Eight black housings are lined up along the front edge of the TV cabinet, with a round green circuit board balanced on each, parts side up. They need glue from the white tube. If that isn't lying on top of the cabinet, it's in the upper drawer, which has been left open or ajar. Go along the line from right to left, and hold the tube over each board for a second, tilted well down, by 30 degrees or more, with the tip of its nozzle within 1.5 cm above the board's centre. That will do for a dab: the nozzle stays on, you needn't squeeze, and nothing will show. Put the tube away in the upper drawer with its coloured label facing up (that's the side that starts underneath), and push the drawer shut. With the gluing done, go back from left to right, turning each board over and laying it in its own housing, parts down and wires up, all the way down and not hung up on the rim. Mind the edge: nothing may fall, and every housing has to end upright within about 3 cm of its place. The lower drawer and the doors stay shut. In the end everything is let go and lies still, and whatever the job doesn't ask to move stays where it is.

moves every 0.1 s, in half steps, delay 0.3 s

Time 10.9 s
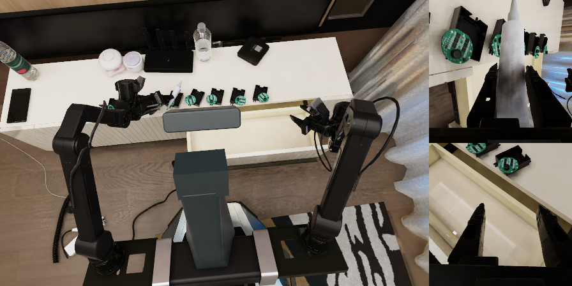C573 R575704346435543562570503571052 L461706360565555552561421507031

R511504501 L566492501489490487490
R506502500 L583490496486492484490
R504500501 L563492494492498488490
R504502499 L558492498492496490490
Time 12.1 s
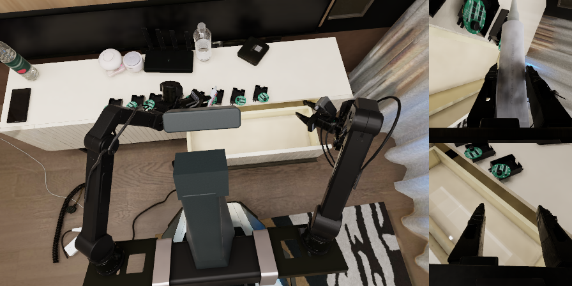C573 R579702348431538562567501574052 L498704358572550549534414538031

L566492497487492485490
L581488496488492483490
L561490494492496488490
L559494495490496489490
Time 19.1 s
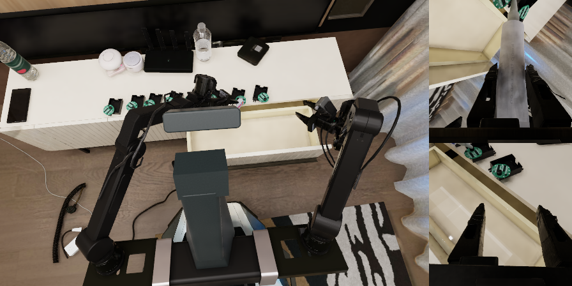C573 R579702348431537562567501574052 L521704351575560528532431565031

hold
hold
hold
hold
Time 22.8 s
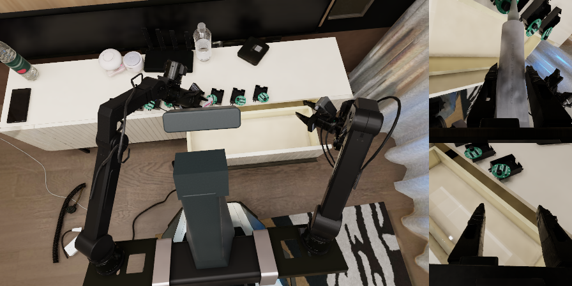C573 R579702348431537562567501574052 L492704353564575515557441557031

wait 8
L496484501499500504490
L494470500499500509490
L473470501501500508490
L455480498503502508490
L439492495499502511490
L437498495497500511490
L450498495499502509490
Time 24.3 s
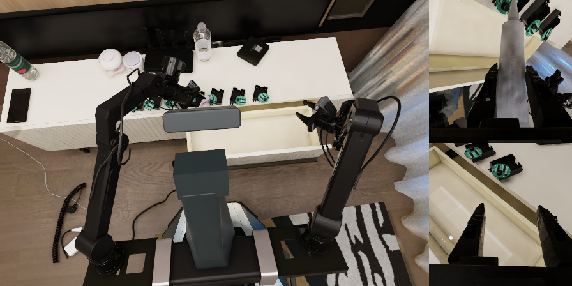C573 R579702348431537562567501574052 L489700353560578515560443557031

L473496496
L478498497501500504490
L475502495499500504490
L474502498
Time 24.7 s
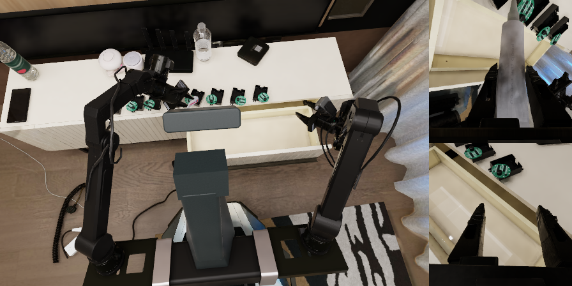C573 R579702348431537562567501574052 L478700353555582514564448557031

L479500499501500504490
L487498498
L493504498501502502490
L498510501501500502490
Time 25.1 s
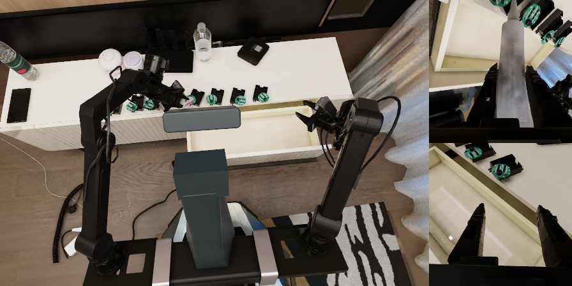C573 R579702348431537562567501574052 L474700352553584513565450557031

L500516500499500504490
L500516500
L501512497
L502504499
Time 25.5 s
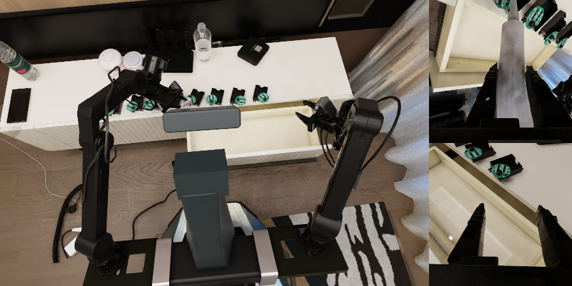C573 R579702348431537562567501574052 L472701352551585513566451556031

hold
hold
hold
hold
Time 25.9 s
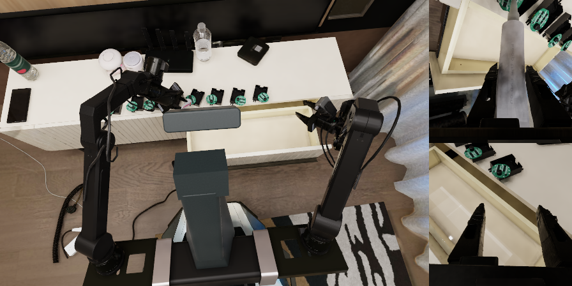C573 R579702348431537562567501574052 L472703352550585513567452557031

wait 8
L496486499
L489472499
L464476499
L441484500
L426496499
L433502495
L446500495
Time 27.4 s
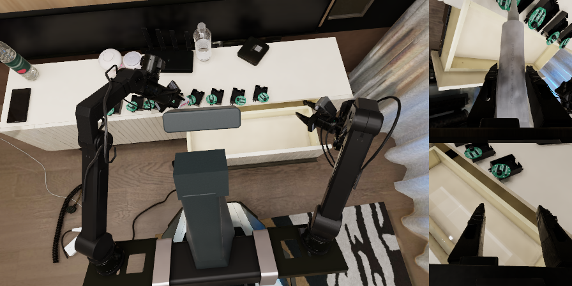C573 R579702348431537562567501574052 L469700352551585513568452556031

L470498497
L477500499
L476502497
L474502498
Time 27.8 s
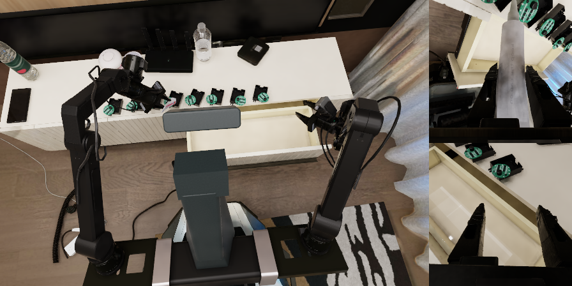C573 R579702348431537562567501574052 L457700351550586513567452556031

L477500499
L485500499
L491506499
L496510499
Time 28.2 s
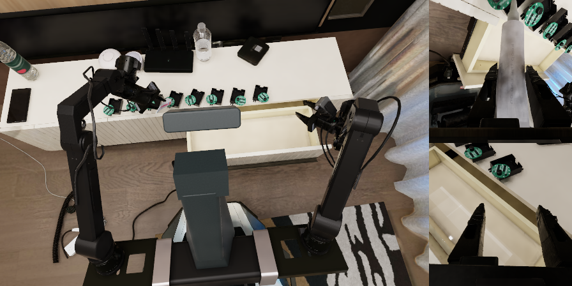C573 R579702348431537562567501574052 L453700351550586513567452556031

L497514499
L497516499
L497510499
L499504498
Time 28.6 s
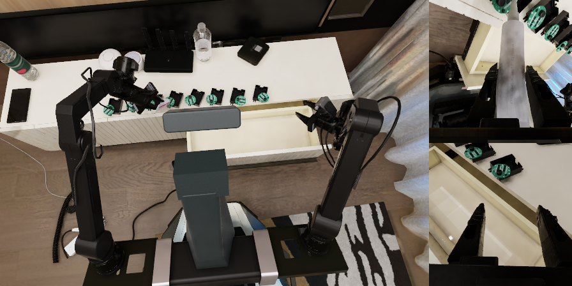C573 R579702348431537562567501574052 L451702351550586513567452556031

hold
hold
hold
hold
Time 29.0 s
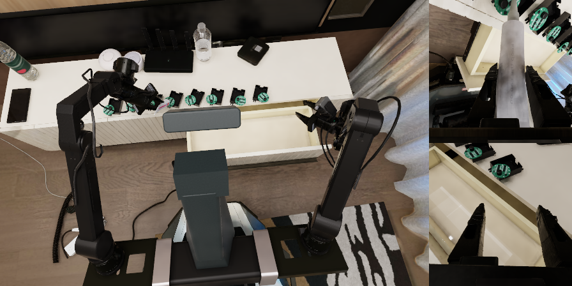C573 R579702348431537562567501574052 L451703351550586513567452556031

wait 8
L489486499
L478472497
L451476493
L437482493
L436494492
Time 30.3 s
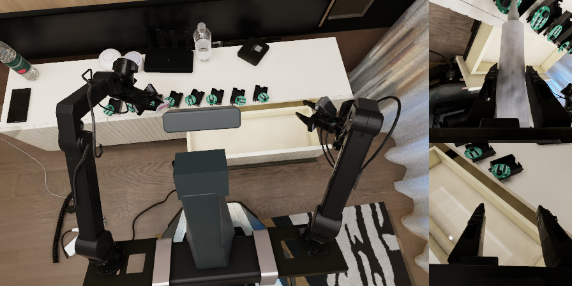C573 R579702348431537562567501574052 L450703350550586512567452557031

L448500488
L458500488
L463498491
L470498493
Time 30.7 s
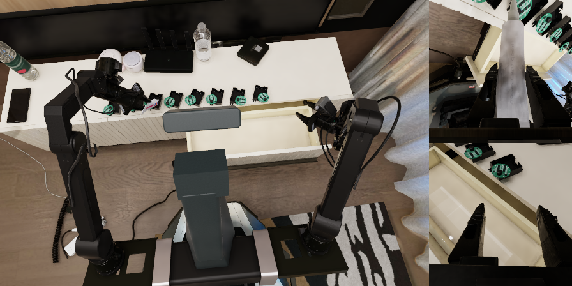C573 R579702348431537562567501574052 L439700349550585514567451556031

L477498495
L486498496
L492502496
L495508497
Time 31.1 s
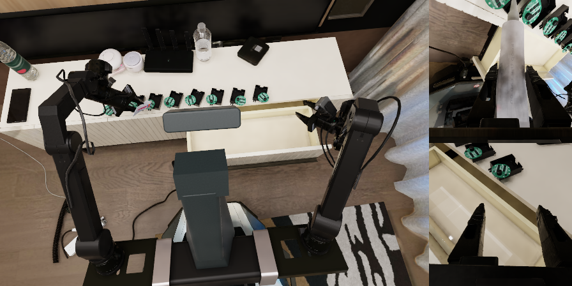C573 R579702348431537562567501574052 L433700348550585513567452556031

L495512497
L496514499
L495514497
L497510499
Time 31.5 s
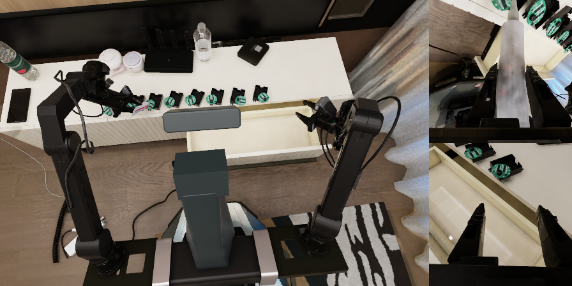C573 R579702348431537562567501574052 L431701348550586513567452557031

L499506498
hold
hold
hold
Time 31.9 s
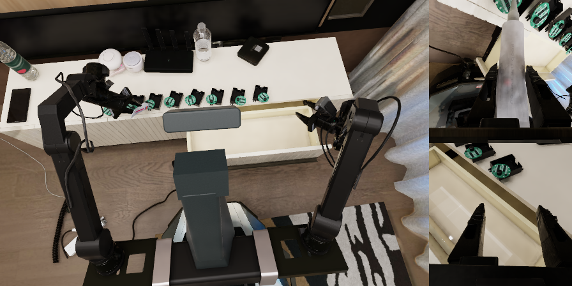C573 R579702348431537562567501574052 L430703347550586513567452557031

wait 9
L491484499
L483470499
L455476498
L439486499
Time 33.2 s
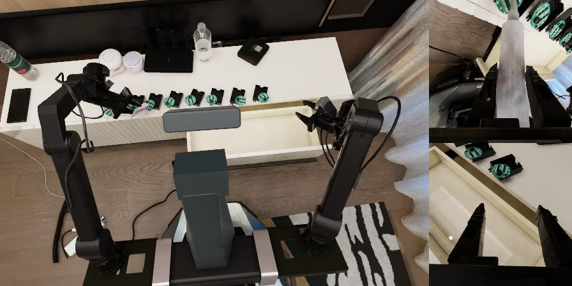C573 R579702348431537562567501574052 L430703347550586513567452556031

L441496499
L453500499
L461502498
L463500497
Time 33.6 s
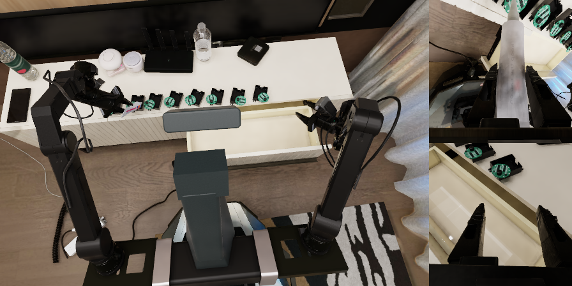C573 R579702348431537562567501574052 L422700347550586513568452556031

L468500498
L477500499
L487500500
L494506500
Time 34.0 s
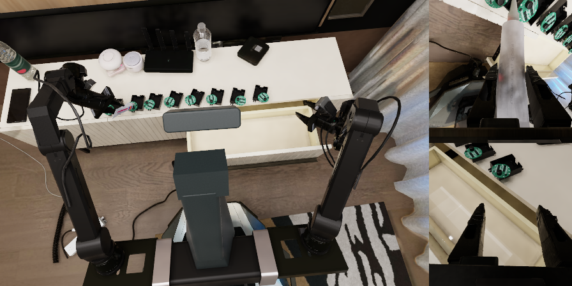C573 R579702348431537562567501574052 L415700346550586513568452556031

L496510499
L496514499
L495518497
L496514499
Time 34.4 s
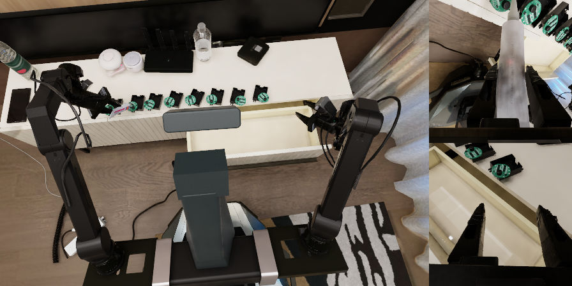C573 R579702348431537562567501574052 L413700346550586513568452556031

L496508499
hold
hold
hold
